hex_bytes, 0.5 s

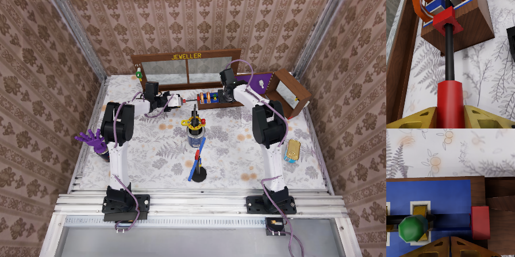R 137 882 697, -3 87 49, 100 0 7, 0. L -106 894 692, 76 51 40, 8 54 -84, 19. Camera 947, -3 86 50, 100 4 0

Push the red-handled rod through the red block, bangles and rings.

7F68008017FD7F9804FFF8197FE8337EF829814FFF
